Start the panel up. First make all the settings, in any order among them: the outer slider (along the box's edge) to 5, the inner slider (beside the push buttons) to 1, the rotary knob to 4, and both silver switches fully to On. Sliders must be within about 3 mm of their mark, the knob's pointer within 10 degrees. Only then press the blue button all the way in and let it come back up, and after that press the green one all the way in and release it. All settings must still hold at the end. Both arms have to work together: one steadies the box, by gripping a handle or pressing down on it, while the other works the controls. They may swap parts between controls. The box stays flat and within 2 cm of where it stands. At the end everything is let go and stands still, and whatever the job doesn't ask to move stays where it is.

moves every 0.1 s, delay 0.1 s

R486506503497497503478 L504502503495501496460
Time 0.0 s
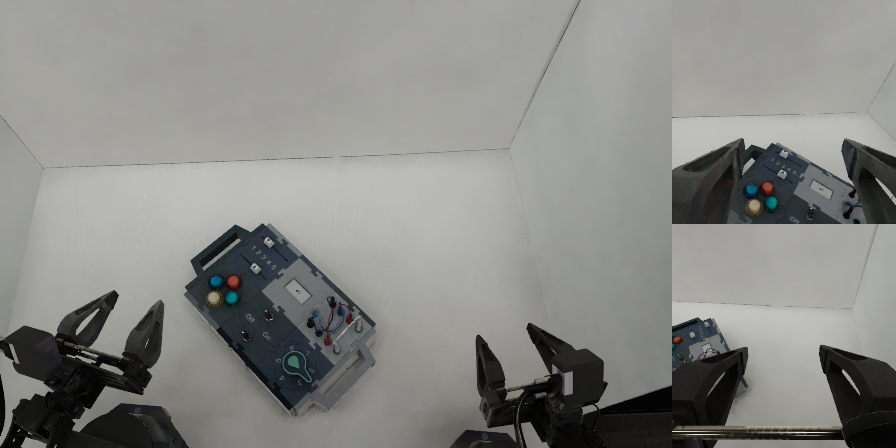C562 R560669302477537590403494478069 L435663311532516594594479472068

R472511505493494506478 L507504505491502493460
R466513507492492506487 L509504506489503492460
R465516506490493507500 L512502506489504491464
R463519505489492508500 L513502506488504491476
R467517503490493507500 L511501506489503493494
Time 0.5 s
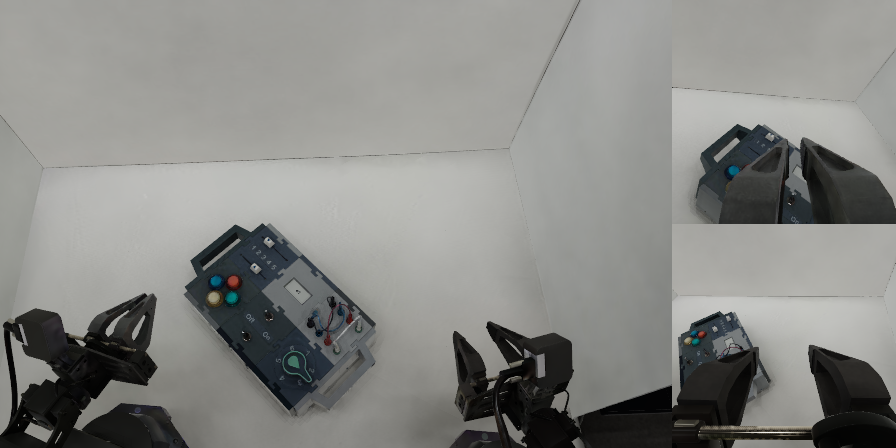C562 R549673304466543584406483471047 L438666313536526590590465474003

R466519501489494508500 L512501506489502493500
R465521500488494509500 L514502506487502492500
R470517499491494507500 L512500506489502493500
R472519499489496507500 L514501506488502492500
R469522498487496509500 L516503506486501491500
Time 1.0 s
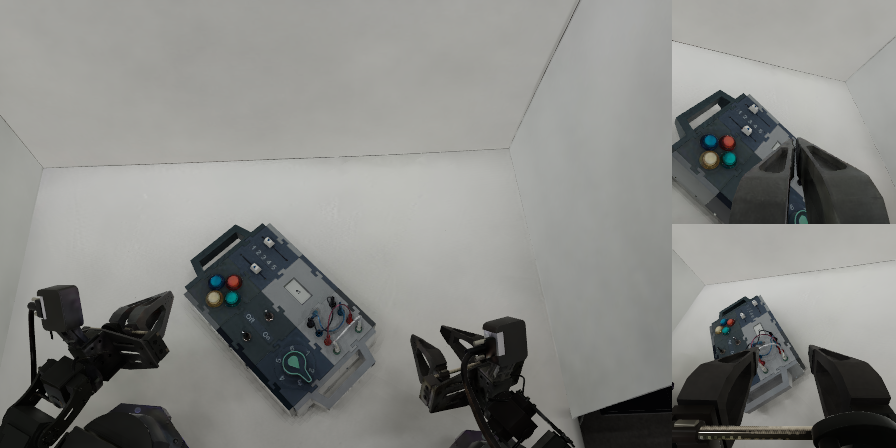C562 R536682305454550573412465468047 L443670315541540582585451481000

R475518497489496507500 L512502506489500493500
R476519496489498508500 L515503505487500493500
R474523496486499509500 L519505505485499493500
R471527493484500510500 L524509505482499493500
R472529493483501510500 L526509504482500494500
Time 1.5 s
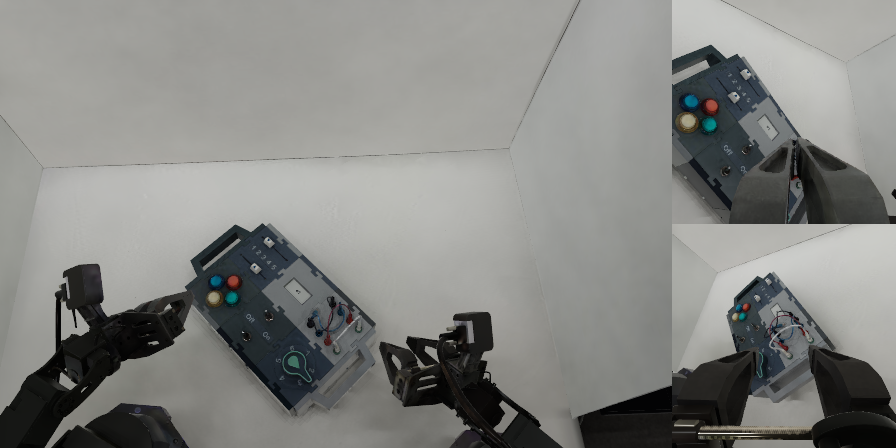C562 R523693304444557561419445477047 L451676316546556570578438499000

R475529492483502510500 L525511504481498496500
R478529493483504510500 L525513504481496496500
R482529493483506510500 L528515501481496497500
R484529493483507509500 L528515500482495498500
R488529493484509508500 L529517499482494500500
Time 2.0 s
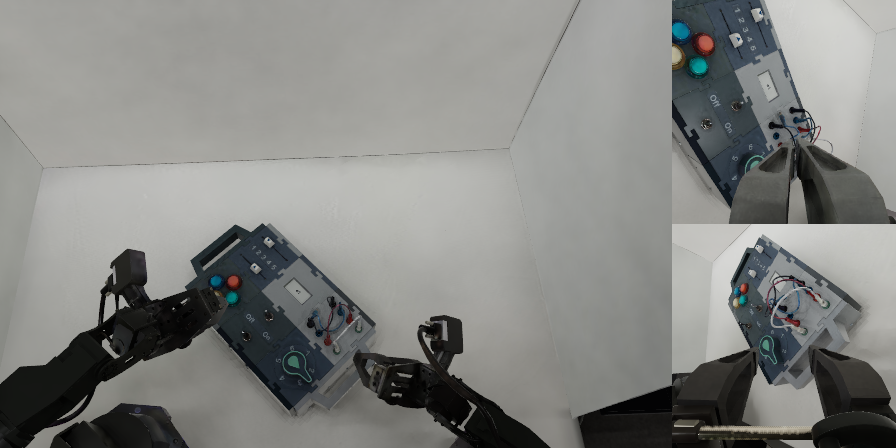C562 R515705301440562551427431497047 L460685316544572554574437523000

R491529494485510507500 L530519497482494501500
R495530495486511506500 L530521495483493502500
R498531495486513506500 L530522493483492503500
R500519497491508504500 L520511496490496502500
R503517497493508503500 L519512495492495503500
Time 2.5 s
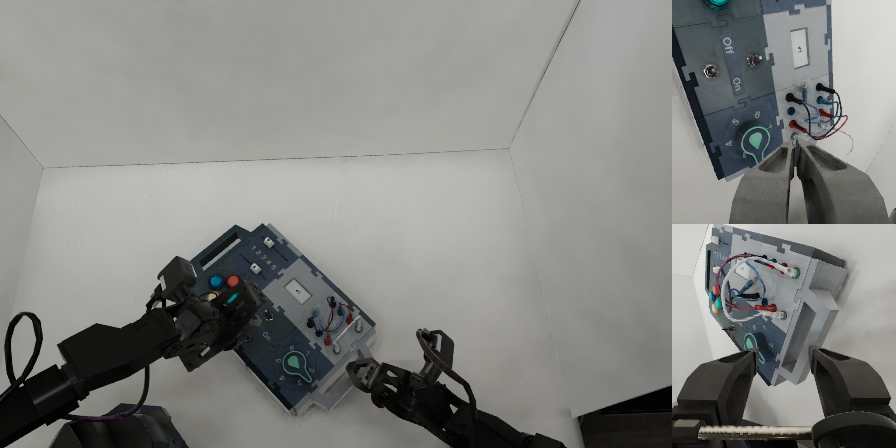C562 R513718299441567546437427526047 L472697313535587535572451549000

R505517498494508502500 L519513494492493503500
R505518498494509502500 L521514492492494503500
R506515498495508501500 L518510492494496503500
R505512499497506501500 L514507495496496503500
R506510499498505500500 L511505495498497502500
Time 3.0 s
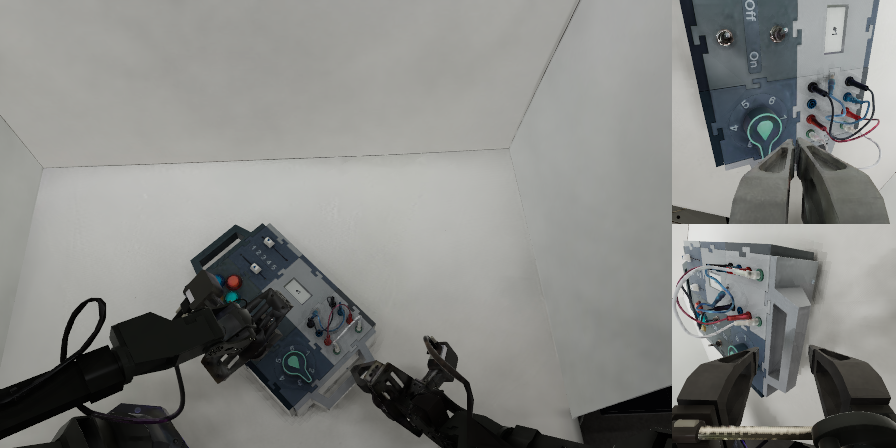C562 R515726299446569547444428541047 L478705309526593525569464563000

R505507499498504500500 L510502496499498501500
R504505498499503500500 L509500497499498500500
R503504498499503501500 L509499498499498500500
R503505498 L509499498499498500500
R503504499499502501500 L509499497499499500500
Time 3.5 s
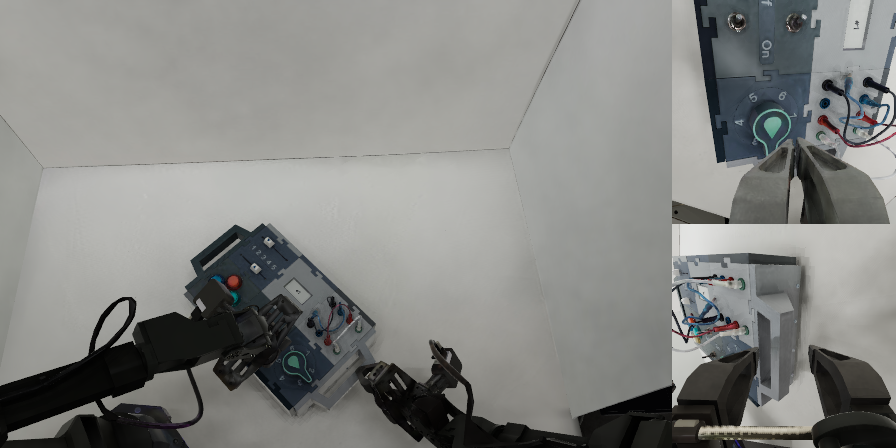C562 R517729299449571548448429548047 L480709307521595522567470568000

R503504499499502500500 L508499497499499500500
R503502499 L507497499
R502500499 L506494500
L506492500
L505492500
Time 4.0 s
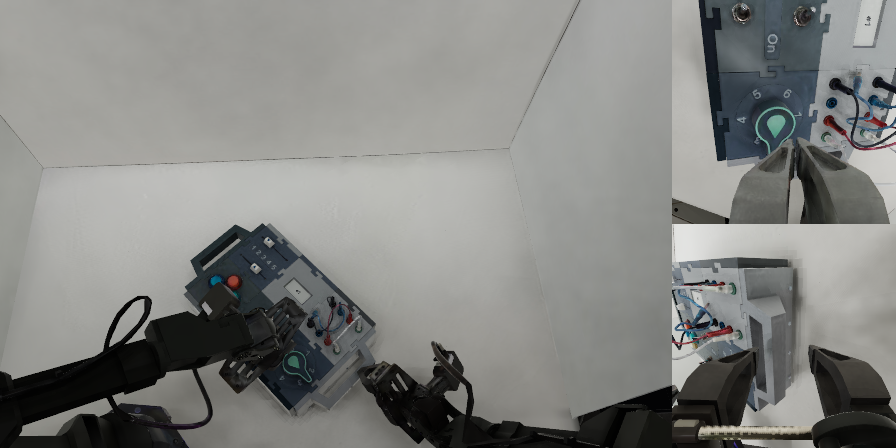C562 R517730299450572549449430550047 L481711306518596520567473569000

L504492500
L504493500
L504493500
L504493500
L505493500
L504493501
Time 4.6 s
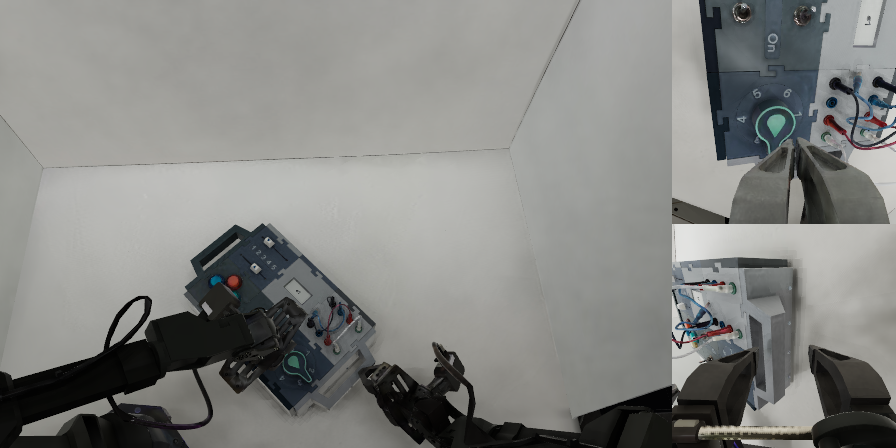C562 R518730298450571549449430550047 L481711306518596520567473569000

L504493500
L504493500
L504493500
L504492500
L504493501
L504493501
L504493500
L503494501
L503494501
L503494501
L503494501
L503494501
L502494500
L501496500
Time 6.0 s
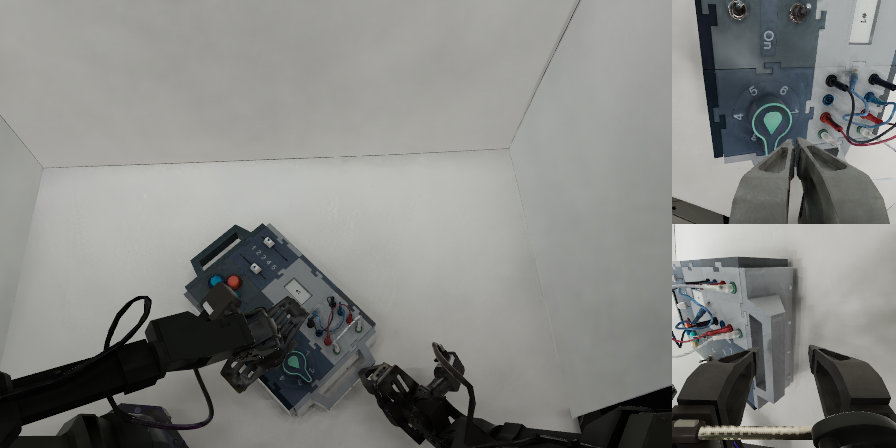C562 R518730298450571549449430550047 L482710306519596520567472569000

L501498500
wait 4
R490506506501500501500 L507507498
R480511512 L512516496501501500500
R479512514 L520524495
R483511513 L523528495
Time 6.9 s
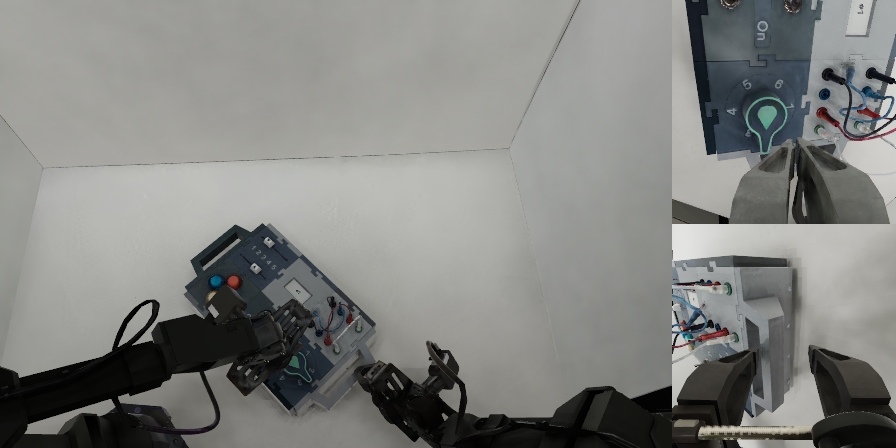C562 R515733300450572549449430550047 L485712306520596522566470569000

R490506509501501502492 L527529494
R495502507501502502492 L531527494
R497499506500502502467 L519529493
R498498505500501501471 L505531494500501502500
R503502500499501499482 L497527497
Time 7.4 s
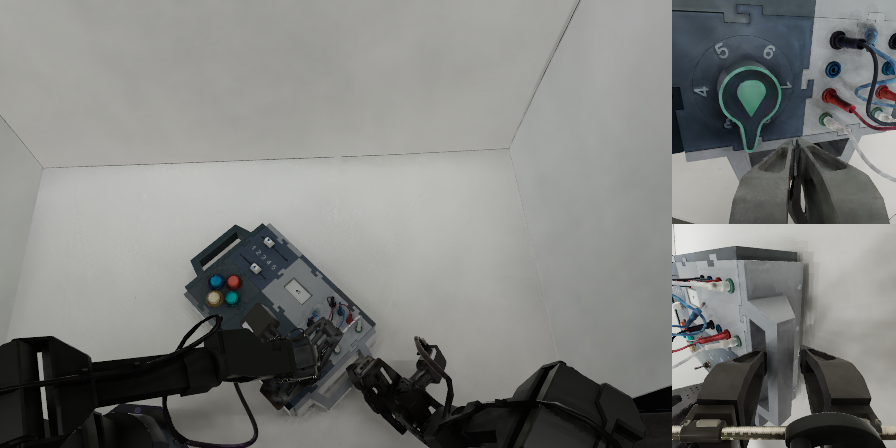C562 R511735303448570550450428548025 L495723303520595522567470568000

R508506497498501498489 L494525497
R507505497498501498489 L488515490
R507504498499501499489 L483507483499500501500
R507505498 L478504479
R508505498498501498490 L477502480
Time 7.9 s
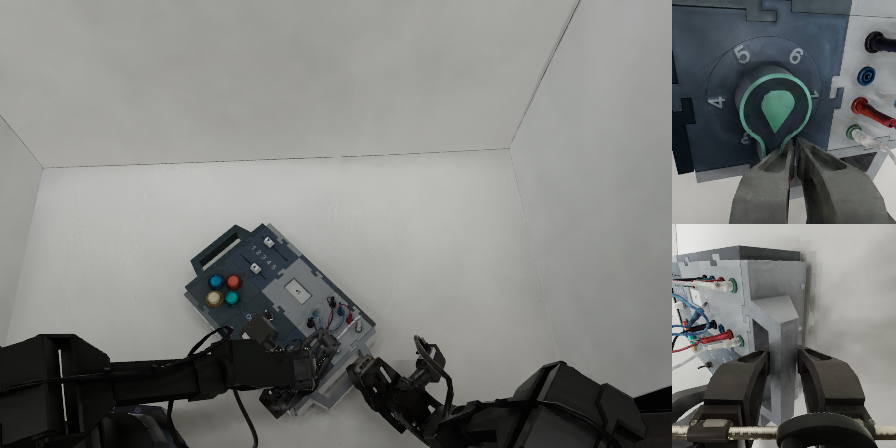C562 R511735303448569550450428548023 L493729300520596522567471569000

R507504498 L473504486
R507505498498501498490 L470504491
R507505498498501498490 L471504495
R507505498498501498490 L474504499
R507505498498501498490 L478505501
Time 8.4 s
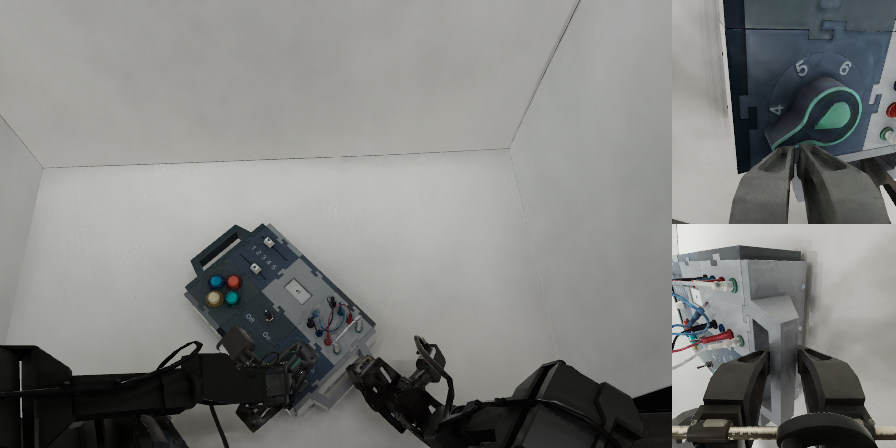C562 R511735303447569550450428548023 L485729296521595522567470568000

R507505498498501498490 L481504502
R507505498498501498490 L486504501
R507505497498501498490 L490504500
R507505498498502498490 L494491497499499500500
R507505498498501498490 L497477494
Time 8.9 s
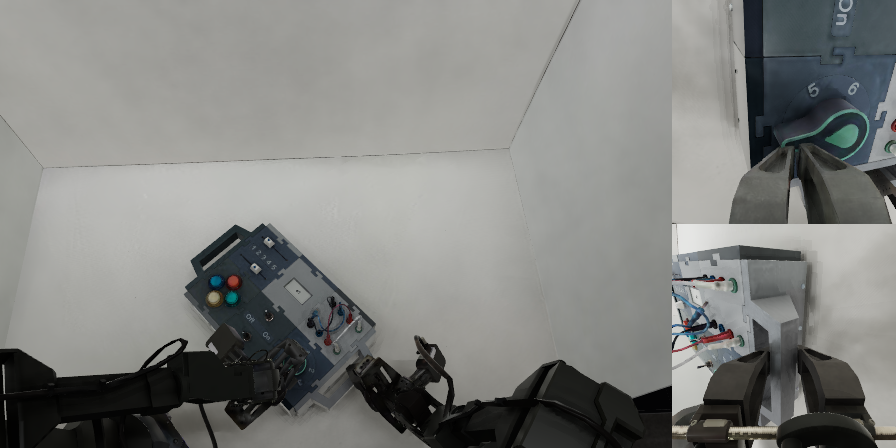C562 R511735303447569550450428548023 L481729297521595522567470568000

R507505498498501498490 L486479504
R507505498498501498490 L476486515
R507505498498502498490 L471493521499498502500
R507505498498502498490 L466500524499497503500
R507505498498501498490 L466504525498498502500
